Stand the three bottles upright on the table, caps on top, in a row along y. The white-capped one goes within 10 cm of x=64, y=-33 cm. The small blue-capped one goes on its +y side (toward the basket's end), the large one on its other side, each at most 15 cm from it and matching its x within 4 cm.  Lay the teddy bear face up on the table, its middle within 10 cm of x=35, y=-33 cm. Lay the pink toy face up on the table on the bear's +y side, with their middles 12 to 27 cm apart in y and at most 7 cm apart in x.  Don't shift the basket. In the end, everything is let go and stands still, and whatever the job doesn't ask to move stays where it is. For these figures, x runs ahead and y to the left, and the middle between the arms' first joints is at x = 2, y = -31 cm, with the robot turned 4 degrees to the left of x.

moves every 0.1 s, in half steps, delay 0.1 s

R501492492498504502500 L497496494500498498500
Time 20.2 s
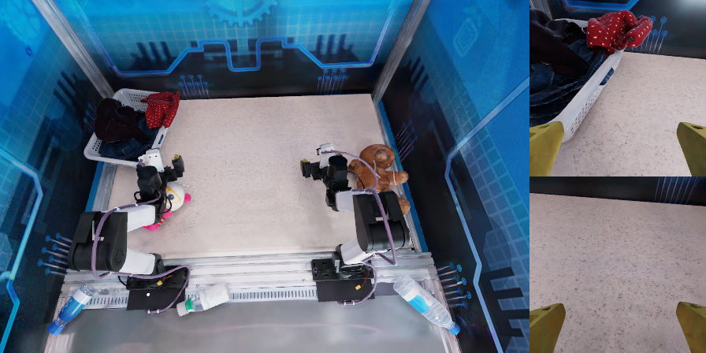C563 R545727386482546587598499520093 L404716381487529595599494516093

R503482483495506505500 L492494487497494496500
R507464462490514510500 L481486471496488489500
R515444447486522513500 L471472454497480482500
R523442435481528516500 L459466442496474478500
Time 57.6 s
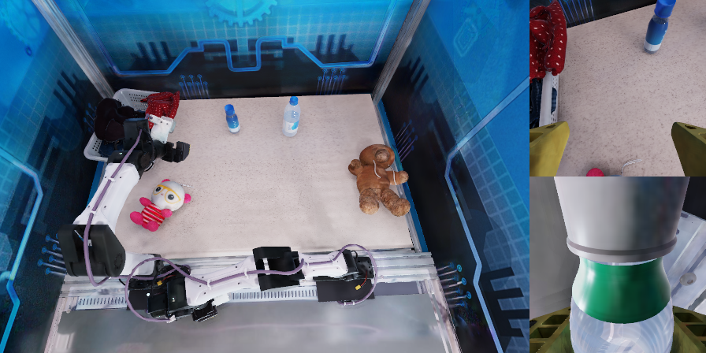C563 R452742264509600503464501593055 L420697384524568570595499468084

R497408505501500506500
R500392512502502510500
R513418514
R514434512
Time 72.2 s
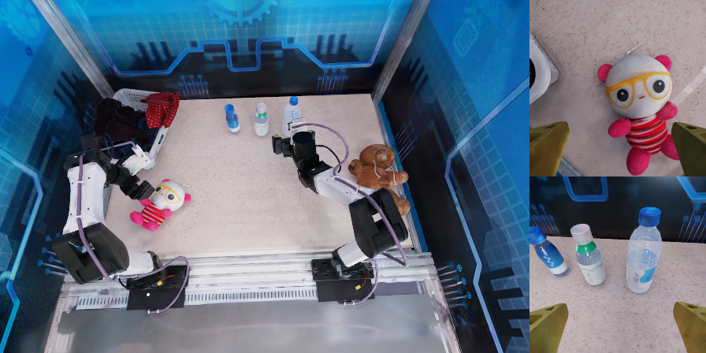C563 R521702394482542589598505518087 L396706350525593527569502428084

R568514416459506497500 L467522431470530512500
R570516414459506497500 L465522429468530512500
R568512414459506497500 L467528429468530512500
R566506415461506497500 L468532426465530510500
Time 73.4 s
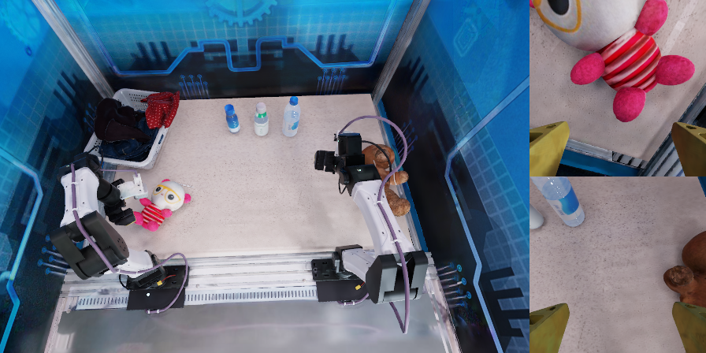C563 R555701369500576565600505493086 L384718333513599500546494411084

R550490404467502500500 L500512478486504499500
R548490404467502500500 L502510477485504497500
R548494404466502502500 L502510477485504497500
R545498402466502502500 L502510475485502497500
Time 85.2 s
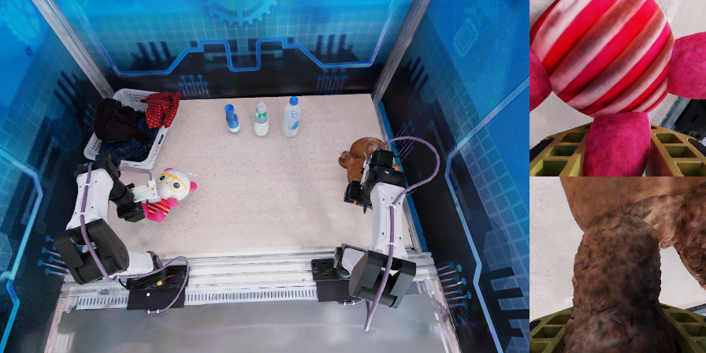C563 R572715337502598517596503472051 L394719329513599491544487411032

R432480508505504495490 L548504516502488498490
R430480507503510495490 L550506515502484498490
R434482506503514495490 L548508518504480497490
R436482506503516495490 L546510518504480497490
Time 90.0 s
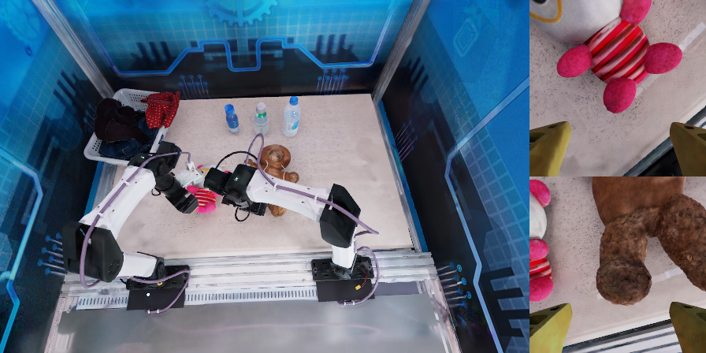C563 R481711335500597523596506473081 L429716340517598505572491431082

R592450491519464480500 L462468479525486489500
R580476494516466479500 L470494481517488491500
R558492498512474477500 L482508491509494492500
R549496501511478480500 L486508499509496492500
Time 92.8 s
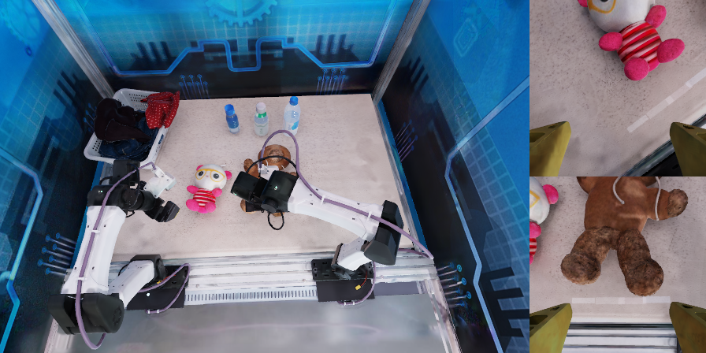C563 R498700332496593537600502505081 L418706333524592532582498443082

R517498505505498495500 L501502506
R515498503505498495500 L499502506
R515498503505498495500 L499502504
R515498503505500495500
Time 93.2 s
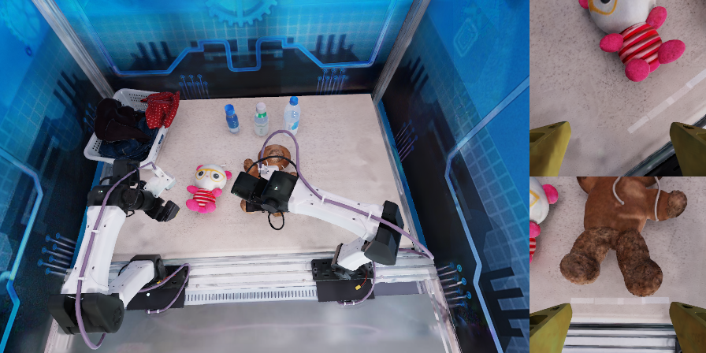C563 R498700332496593537600502505081 L418706334524591533582499443082

R515498505505500495500
R515498505505500495500
R515498503503500495500
R515498503503500495500
R515498503503500495500
R513498504503500495500
R513498504503498495500
R513498502
R513500502
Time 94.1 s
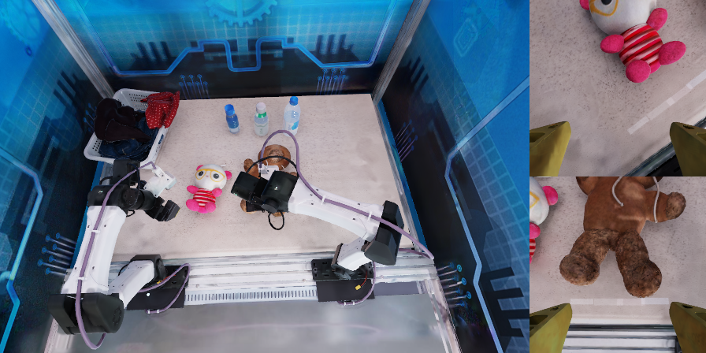C563 R499700332496593537600502505082 L418706334524591533583499444082

R513500502
R513500502
R511500502
R511500502
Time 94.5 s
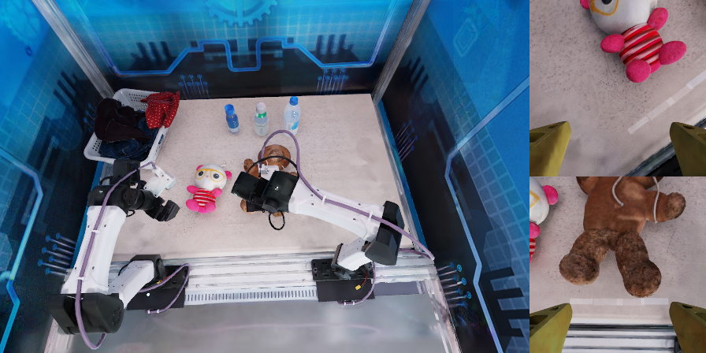C563 R499700332496593538600502506082 L418706334524591533583499444082

done
